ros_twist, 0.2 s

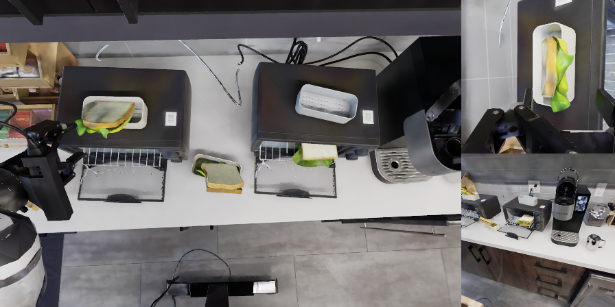R 615 329 343, 67 -27 -69, -71 1 -70, 70. Camera 452 9 963, 21 -3 -98, 0 -100 3

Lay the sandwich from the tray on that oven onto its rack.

twist: {linear: {x: 0.087, y: -0.035, z: -0.082}, angular: {x: -0.01, y: 0.03, z: -0.10}}
gripper: {position: 0.070}
